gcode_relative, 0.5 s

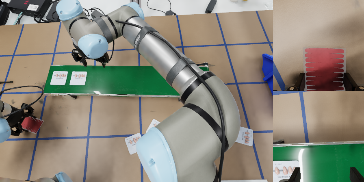R 613 194 130, 0 0 -100, -10 -100 0, 83. L 383 524 9, 0 0 -100, 93 -36 0, 65. Camera 173 -22 811, 41 4 -91, -2 -100 -5

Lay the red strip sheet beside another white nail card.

T1 G91 G1 X0.0 Y0.0 Z0.0 A0.0 B0.0 C0.0 S82.7
T2 G91 G1 X-0.1 Y0.0 Z17.7 A0.0 B0.0 C0.0 S50.1
